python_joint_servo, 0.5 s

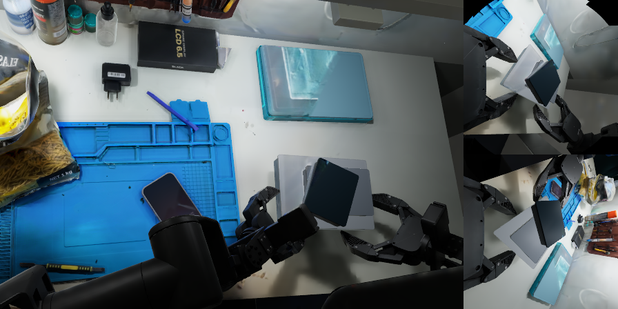R joints 12 -106 58 -124 -51 -22 -7, 256 -301 61, 48 50 -73, 73 -68 1, 94. L joints -14 27 -67 -128 33 52 22, 260 -156 61, 42 -69 -59, -85 -52 -1, 85. Camera 147 206 863, 26 -29 -92, -5 -96 29
right.servo_j([0.205, -1.854, 1.020, -2.172, -0.897, -0.382, -0.117])
right.gripper.move(0.094)
left.servo_j([-0.244, 0.467, -1.166, -2.235, 0.570, 0.901, 0.387])
left.gripper.move(0.085)

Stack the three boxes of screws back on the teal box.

right.servo_j([0.132, -1.688, 0.731, -2.016, -1.014, -0.128, 0.157])
right.gripper.move(0.090)
left.servo_j([-0.402, 0.339, -1.070, -2.014, 0.608, 0.894, 0.251])
left.gripper.move(0.080)
